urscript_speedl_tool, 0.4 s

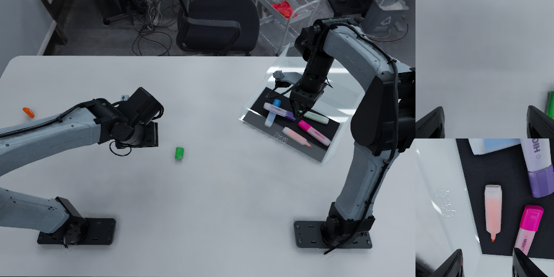R 279 608 423, -2 97 -23, 63 19 75, 40. L -192 639 347, -2 92 38, 100 0 6, 65. Camera 733, 0 88 47, 100 0 0

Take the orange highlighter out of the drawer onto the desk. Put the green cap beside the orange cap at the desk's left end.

speedl(in_tool([0.000, 0.004, 0.015, -0.01, 0.00, 0.00]), a=5) # right
rq_move(154) # right
speedl(in_tool([-0.038, 0.109, -0.015, -0.07, 0.01, 0.18]), a=5) # left
rq_move(87) # left
